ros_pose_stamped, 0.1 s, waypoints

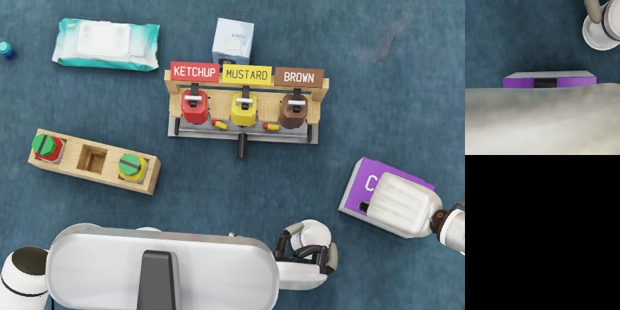R 300 -252 118, -21 -5 -98, 38 91 -13, 39, tips -19 93 122, -34 131 145, -32 81 87, -42 81 67, -56 83 55. L 255 -125 76, 70 -39 -60, -49 -87 0, 56, tips -2 86 129, 12 139 147, 18 80 84, 35 78 77, 50 82 63. Camera 205 21 1124, 18 1 -98, 5 -100 0
right_pose: {position: {x: 0.3004, y: -0.2515, z: 0.1181}, orientation: {x: -0.202, y: -0.973, z: 0.044, w: 0.099}}
right_gripper: {position: 0.0386}
right_thumb: {thumb_x: -0.0187, thumb_y: 0.0932, thumb_z: 0.1223}
right_index: {index_x: -0.0341, index_y: 0.1307, index_z: 0.1452}
right_middle: {middle_x: -0.0321, middle_y: 0.0806, middle_z: 0.0869}
right_ring: {ring_x: -0.0422, ring_y: 0.0811, ring_z: 0.0669}
right_little: {little_x: -0.0563, little_y: 0.0834, little_z: 0.0545}
left_pose: {position: {x: 0.2554, y: -0.1250, z: 0.0755}, orientation: {x: 0.866, y: -0.227, z: 0.431, w: 0.112}}
left_gripper: {position: 0.0564}
left_thumb: {thumb_x: -0.0022, thumb_y: 0.0864, thumb_z: 0.1294}
left_index: {index_x: 0.0120, index_y: 0.1389, index_z: 0.1469}
left_middle: {middle_x: 0.0182, middle_y: 0.0800, middle_z: 0.0842}
left_ring: {ring_x: 0.0351, ring_y: 0.0785, ring_z: 0.0769}
left_little: {little_x: 0.0501, little_y: 0.0824, little_z: 0.0634}

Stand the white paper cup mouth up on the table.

right_pose: {position: {x: 0.3002, y: -0.2520, z: 0.1177}, orientation: {x: -0.202, y: -0.974, z: 0.043, w: 0.097}}
right_gripper: {position: 0.0451}
right_thumb: {thumb_x: -0.0185, thumb_y: 0.0936, thumb_z: 0.1218}
right_index: {index_x: -0.0342, index_y: 0.1298, index_z: 0.1450}
left_pose: {position: {x: 0.2574, y: -0.1209, z: 0.0936}, orientation: {x: 0.866, y: -0.229, z: 0.430, w: 0.111}}
left_gripper: {position: 0.0541}
